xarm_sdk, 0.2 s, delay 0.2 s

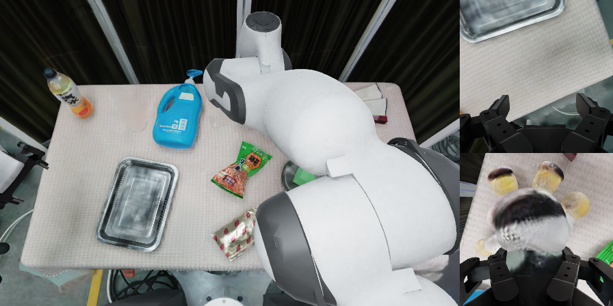R 643 -55 76, 1 2 -100, -89 -46 -2, 58. L 348 464 170, 0 0 -100, -92 40 0, 85. Camera 181 -10 849, 36 1 -93, 4 -100 1
right.set_servo_cartesian([643.0, -54.6, 75.9, -178.9, 0.7, -62.9])
right.set_gripper_position(580)
left.set_servo_cartesian([348.4, 463.7, 169.6, -179.9, 0.1, -113.6])
left.set_gripper_position(847)

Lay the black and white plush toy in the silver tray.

right.set_servo_cartesian([638.7, -59.4, 101.1, -180.2, 0.0, -62.9])
right.set_gripper_position(180)
left.set_servo_cartesian([348.6, 463.8, 169.5, -179.9, 0.1, -113.6])
left.set_gripper_position(849)
